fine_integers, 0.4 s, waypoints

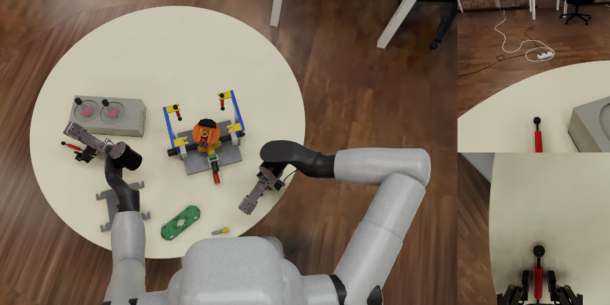R 338 -150 17, 0 0 -100, 70 72 0, 23. L 535 477 49, 40 77 -50, 89 -46 0, 37. Camera 63 -4 1176, 33 -2 -94, -11 -99 -2
33805,-14982,1657,11842,29085,18,2292,53545,47658,4873,-20093,-12161,-11500,3663

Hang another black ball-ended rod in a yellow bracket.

33735,-14908,1363,11779,29123,6,1840,53551,47653,4887,-20093,-12152,-11500,3682
